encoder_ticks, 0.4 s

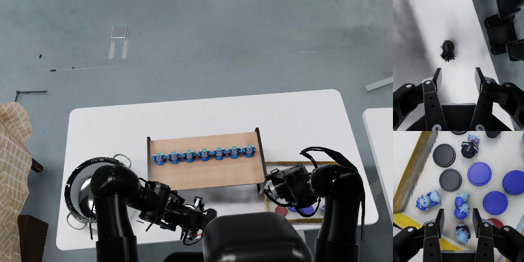R joints 101 -10 -55 92 53 -32 -17, 367 -244 64, 23 -25 -94, -89 -44 -10, 44. L joints -95 10 39 -109 108 -25 9, 252 64 68, 14 -25 -96, -94 26 -20, 53. Camera 10 48 1278, 44 3 -90, 1 -100 -2
3192,1933,1419,3089,2657,1689,1859,44,962,2156,2492,809,3282,1762,2146,53

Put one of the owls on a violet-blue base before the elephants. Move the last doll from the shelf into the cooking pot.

3134,1958,1419,3046,2655,1687,1880,44,1026,2078,2465,937,3297,1753,2109,54
